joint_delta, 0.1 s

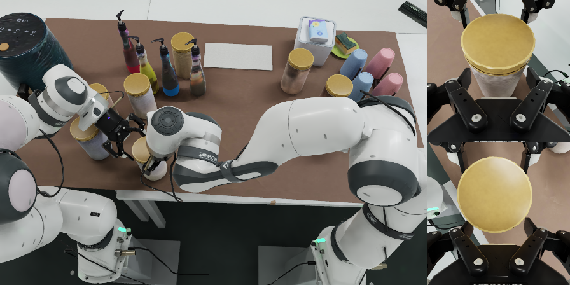R joints 42 12 31 -116 -17 141 25, 205 208 137, 15 23 -96, 87 -50 2, 82. L joints -11 -26 14 -159 -36 98 140, 234 272 131, -40 -68 -61, -87 50 1, 82. Camera -196 18 1077, 44 2 -90, 5 -100 0

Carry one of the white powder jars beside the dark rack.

R507535495537490501505499 L491478480479485523491501
